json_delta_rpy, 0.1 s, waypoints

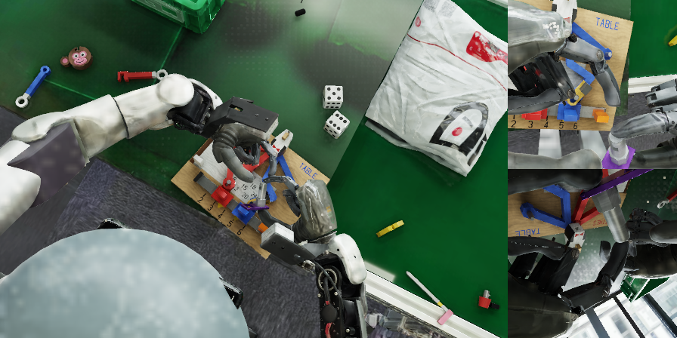R 346 -11 180, -7 91 -41, 84 28 47, 47, tips 95 92 104, 39 154 136, 15 103 70, -4 109 76, -20 104 68. L 378 22 191, -75 -63 -22, -63 55 56, 38, tips 96 -102 97, 41 -150 135, 15 -102 70, -3 -112 70, -17 -107 70. Camera 141 -94 1157, 24 13 -96, 47 -88 0

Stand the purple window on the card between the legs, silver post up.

{"right": {"position": {"x": 2.3, "y": -2.8, "z": -0.1}, "rotation": {"roll": -0.6, "pitch": 0.0, "yaw": -0.2}, "grip": 0.00, "index": {"index_x": 0.0, "index_y": -0.2, "index_z": 0.0}, "middle": {"middle_x": 0.0, "middle_y": 0.0, "middle_z": 0.1}}, "left": {"position": {"x": 0.7, "y": 0.7, "z": -0.3}, "rotation": {"roll": 0.3, "pitch": 0.2, "yaw": -0.1}, "grip": 0.40, "thumb": {"thumb_x": -0.3, "thumb_y": -0.7, "thumb_z": 0.0}, "index": {"index_x": -0.1, "index_y": 1.2, "index_z": -0.2}, "middle": {"middle_x": 0.0, "middle_y": 0.0, "middle_z": 0.1}}}
